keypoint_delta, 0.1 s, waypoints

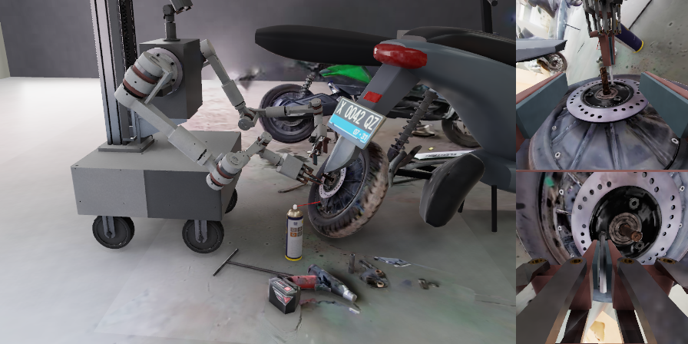R 256 702 1807, 83 52 18, 43 -82 37, 6. L 277 636 1920, -7 43 -90, -43 80 42, 78. Camera 953, 0 34 94, 100 0 0

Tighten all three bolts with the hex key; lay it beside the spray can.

R499501500500497510499505491 L500501500496502501501495498
